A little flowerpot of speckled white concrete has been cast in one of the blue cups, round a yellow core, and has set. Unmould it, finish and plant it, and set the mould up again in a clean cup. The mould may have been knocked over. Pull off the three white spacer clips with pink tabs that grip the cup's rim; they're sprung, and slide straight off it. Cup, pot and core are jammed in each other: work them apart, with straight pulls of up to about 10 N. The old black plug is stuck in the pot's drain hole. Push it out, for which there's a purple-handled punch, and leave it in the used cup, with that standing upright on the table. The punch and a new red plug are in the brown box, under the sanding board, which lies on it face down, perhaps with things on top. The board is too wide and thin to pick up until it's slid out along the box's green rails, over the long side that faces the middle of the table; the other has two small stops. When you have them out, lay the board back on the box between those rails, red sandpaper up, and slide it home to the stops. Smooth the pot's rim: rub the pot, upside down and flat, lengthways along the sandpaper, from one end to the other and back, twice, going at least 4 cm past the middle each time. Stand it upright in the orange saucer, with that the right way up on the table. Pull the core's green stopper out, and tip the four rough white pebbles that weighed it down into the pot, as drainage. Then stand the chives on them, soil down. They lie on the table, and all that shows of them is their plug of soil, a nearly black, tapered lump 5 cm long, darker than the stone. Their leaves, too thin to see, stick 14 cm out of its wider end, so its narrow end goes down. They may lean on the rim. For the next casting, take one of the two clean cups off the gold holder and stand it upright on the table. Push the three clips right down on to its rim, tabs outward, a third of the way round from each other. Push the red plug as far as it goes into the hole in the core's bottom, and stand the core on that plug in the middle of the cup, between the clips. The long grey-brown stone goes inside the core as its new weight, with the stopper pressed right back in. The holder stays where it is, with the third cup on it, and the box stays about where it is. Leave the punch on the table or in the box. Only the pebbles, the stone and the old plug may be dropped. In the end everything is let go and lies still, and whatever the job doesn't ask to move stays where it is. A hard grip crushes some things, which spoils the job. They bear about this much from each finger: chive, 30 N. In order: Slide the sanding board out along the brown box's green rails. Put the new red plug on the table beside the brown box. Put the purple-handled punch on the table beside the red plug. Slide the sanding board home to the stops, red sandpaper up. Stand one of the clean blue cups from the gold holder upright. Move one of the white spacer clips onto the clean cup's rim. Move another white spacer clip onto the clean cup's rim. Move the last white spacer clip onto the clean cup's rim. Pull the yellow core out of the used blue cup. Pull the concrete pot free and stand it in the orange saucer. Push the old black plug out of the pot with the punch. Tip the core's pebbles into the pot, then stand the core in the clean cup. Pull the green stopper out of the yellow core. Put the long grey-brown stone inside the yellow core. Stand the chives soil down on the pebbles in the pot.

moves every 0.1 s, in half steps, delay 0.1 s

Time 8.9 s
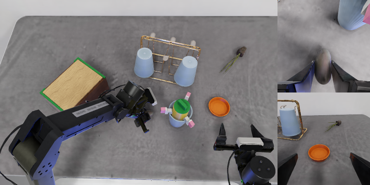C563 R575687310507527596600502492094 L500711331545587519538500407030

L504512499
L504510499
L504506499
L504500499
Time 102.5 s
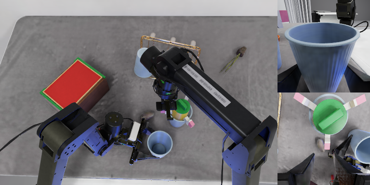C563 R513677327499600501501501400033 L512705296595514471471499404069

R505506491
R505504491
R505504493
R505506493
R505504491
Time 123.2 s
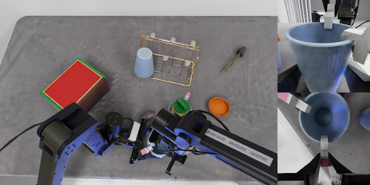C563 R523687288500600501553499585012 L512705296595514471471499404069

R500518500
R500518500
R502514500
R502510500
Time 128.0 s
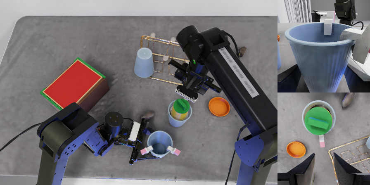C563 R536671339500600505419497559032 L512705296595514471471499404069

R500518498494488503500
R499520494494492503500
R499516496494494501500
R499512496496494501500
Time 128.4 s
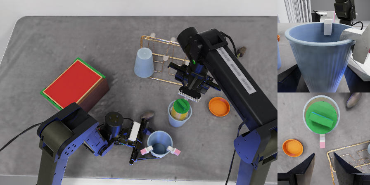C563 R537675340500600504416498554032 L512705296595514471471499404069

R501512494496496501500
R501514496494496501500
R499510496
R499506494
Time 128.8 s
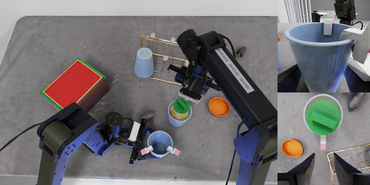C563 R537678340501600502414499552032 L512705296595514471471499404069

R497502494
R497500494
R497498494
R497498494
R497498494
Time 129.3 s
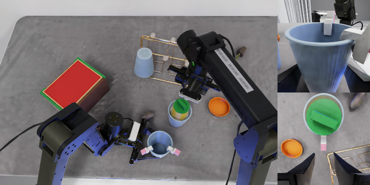C563 R537678340500600502414499551032 L512705296595514471471499404069

R499498494
R499500496
hold
hold
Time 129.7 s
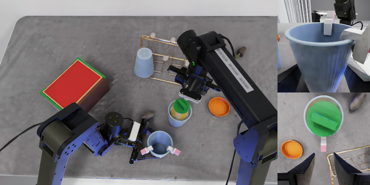C563 R537678339500600501414499551032 L512705296595514471471499404069

hold
R500516500
R500532500
R500524502
R499516504
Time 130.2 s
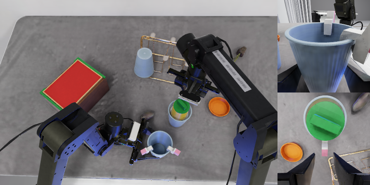C563 R537682338500600499414501551032 L512705296595514471471499404069

R499518504
R499522504
R499512504
R499508504
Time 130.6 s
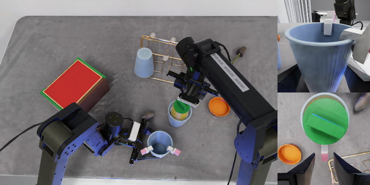C563 R537686339500600499414500551032 L512705296595514471471499404069

R500510502
R500514502
R498514502
R499512504
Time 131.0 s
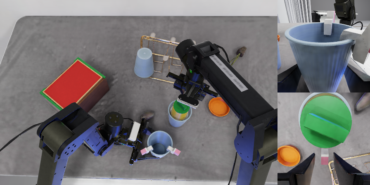C563 R537688339500600499414500551032 L512705296595514471471499404069

R498508502
hold
hold
hold
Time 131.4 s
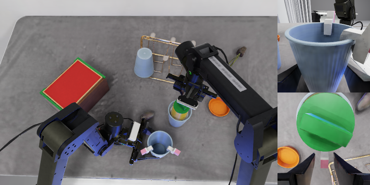C563 R537690339500600500414500551032 L512705296595514471471499404069

hold
hold
hold
hold
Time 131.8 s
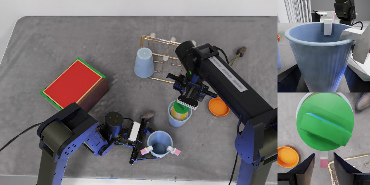C563 R537690339500600500414500551032 L512705296595514471471499404069

R500498500500500500468
R500498500500500500468
R500500500500500500482
R500500500500500500490
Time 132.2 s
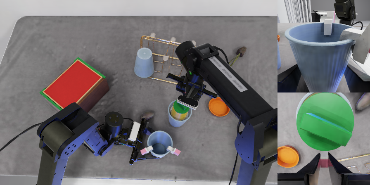C563 R537690339500600500414500551012 L512705296595514471471499404069

R500500500500500500490
R500500500500500500490
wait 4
R500478502
R502456502
R506438523504500501490
R509436543506500501490
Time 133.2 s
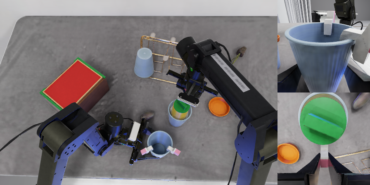C563 R537684341499600502414498551011 L512705296595514471471499404069

R484452537511496502490
R455468520515490506490
R434472515517488507490
R456480515515492506490
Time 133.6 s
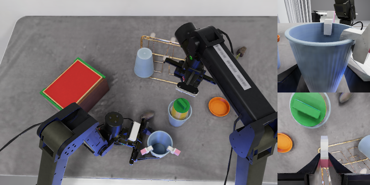C563 R532674346495599510412491547012 L512705296595514471471499404069

R457490495511492504490
R449498474509488503490
R433494464509484505490
R456494481509490505490
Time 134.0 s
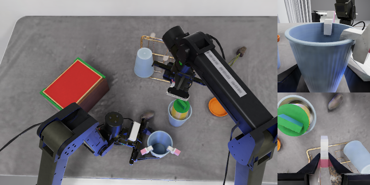C563 R521672343491598516409485538012 L512705296595514471471499404069

R473502470502490500490
R476508451497484496490
R469510434495478493490
R480506455495484495490
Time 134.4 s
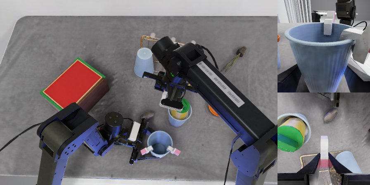C563 R515673335489598515405485529012 L512705296595514471471499404069

R490506453493484493490
R494508440490482489490
R492508428488478488490
R493512436488478488490
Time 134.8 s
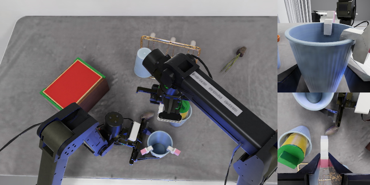C563 R511674322493599507402492516012 L512705296595514471471499404069

R497516448490480487490
R497516456492484489490
R499512470494490491490
R504516487497494494490
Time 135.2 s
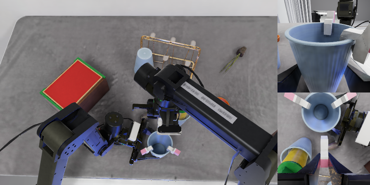C563 R509676314498600501400498505012 L512705296595514471471499404069

R506522497
R502522502
R501516504
R501514504
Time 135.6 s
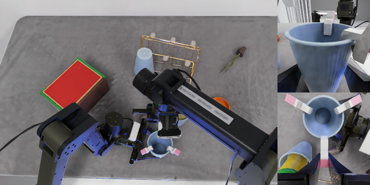C563 R510680313499600499400499504012 L512705296595514471471499404069

R500514502
R500516502
R500512502
R500506502
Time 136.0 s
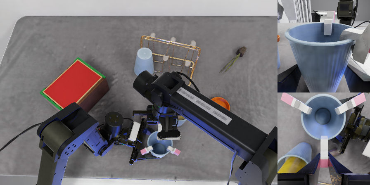C563 R510683312499600499400499504012 L512705296595514471471499404069

hold
hold
hold
R503504504
R503506506
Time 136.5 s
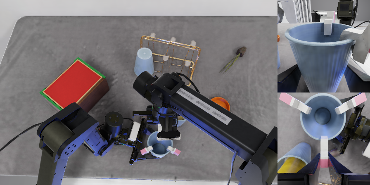C563 R510683313499600500400499504012 L512705296595514471471499404069

R501514504
R501522504
R501516504
R501514504
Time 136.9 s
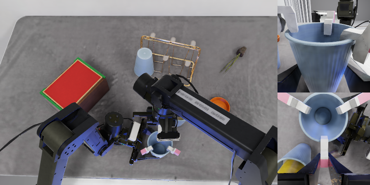C563 R510686313499600500400499504012 L512705296595514471471499404069

R503516504
R503516504
R500516502
R500518502
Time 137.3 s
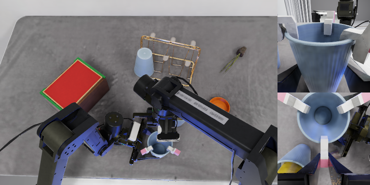C563 R510688313499600500400499504012 L512705296595514471471498404069

R500518502
R501512504
R499506504
R500504502
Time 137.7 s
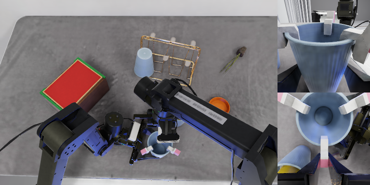C563 R510690313499600500400499504012 L512705296595514471471498404069

R500504502
R501504504
R499504504
R500502502
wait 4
R500506502
R498508502
R498508502
R498508502
R498508502
R498508502
R498508502
R498506502
R498508502
R500508502
R498506502
R498506502
R498508502
R500508502
R498506502
R500502500500500498523 L500500500502500500522
R500498500500500498523 L500500500502500500522
R499496496500500500517 L500500500500500500518
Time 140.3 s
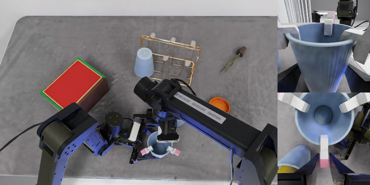C563 R510692313500600500400500504031 L512705296595514471471500404087

R501490494
R501460494
R503432493
R505430491
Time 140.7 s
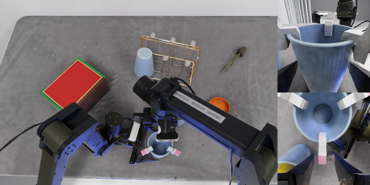C563 R509686315499600502400499504033 L512705296595514471471500404090

R514444488494510503500
R520454489491522510500
R522466488490532516500 L473496509
R520478487491536520500 L444492517
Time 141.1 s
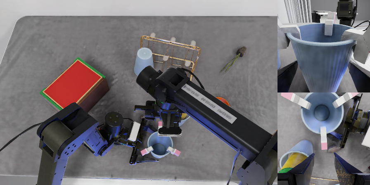C563 R512678315494600500401494515033 L511705296595514471471498404090

R512488488492524515500 L452494514
R508490488494524515500 L454492516500498502500
R512490488493528517500 L445486523501494504500
R510488488495524517500 L452488526500494502500
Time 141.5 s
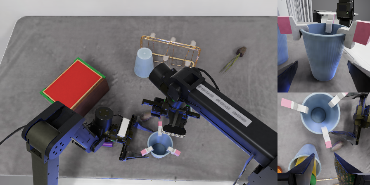C563 R515678314487599499405488530033 L502703300595515473473498404090

R510486488495526517500 L463484533497488509500
R512484486493530519500 L469472544494480515500
R510484488493524517500 L478476540498480514500
R512482486493526519500 L480480540495476519500
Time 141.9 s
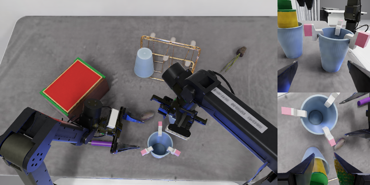C563 R518677313478597499413480546033 L495698307596519482483496402090

R515482483491532522500 L480470548493470521500
R519474483492538524500 L483456556496466525500
R519472481492538526500 L486454551494466527500
R517472479492536526500 L504452538497472529500
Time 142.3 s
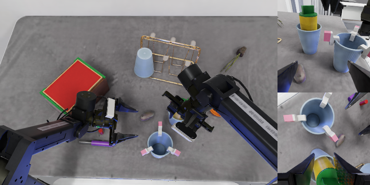C563 R523675311465594503430472566033 L491689317594534501504493400090

R515472479492532524500 L521448529497478529500
R510476484493524519500 L523460518498484523500
R510476484495522519500 L534470511499490518500
R509476482495522519500 L552474506501494518500
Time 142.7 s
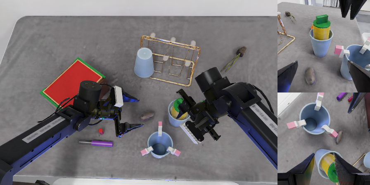C563 R527672308456590507446468578033 L496680321588547510515494401090

R509472482495524519500 L564468506503496518500
R504478487494516515500 L537484506500496512500
R504478489495518517500 L537490506500494514500
R510478486493522519500 L554488507501492520500
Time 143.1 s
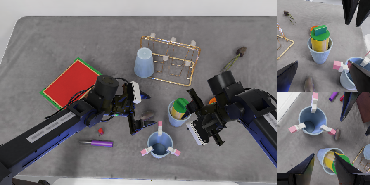C563 R529670307451586511459466585033 L506675321583555512516496401090

R510474484495522519500 L560482504503492518500
R510474488493526521500 L553504512501488516500
R513476492492530526500 L550524522499486516500
R512480498491534530500 L531520517500490510500
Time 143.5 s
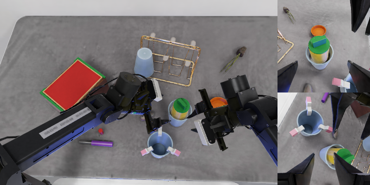C563 R532667306445582516475465591033 L517674321577562515520498402090

R511484504491534532500 L510506511501494504500
R511494514491532532500 L503496508
R510502521491530532500 L503494508
R510512527491530532500 L503496506
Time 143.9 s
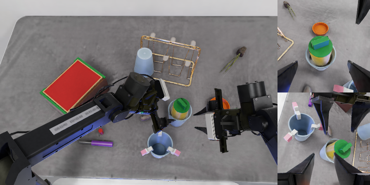C563 R537669309436572526505471595033 L519676322574565516523498403090

R513516530493530534500 L503498506
R515526532494530536500 L503498504
R515532532496528535500 L503498504
R517538528496526535500 L502498502
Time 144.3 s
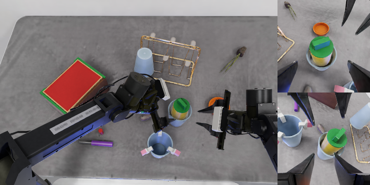C563 R541677314430562536530481593033 L519676323574565517523499403090

R518542523496524537500
R509520515500514526500
R503514508502510522500
R502518502502510522500
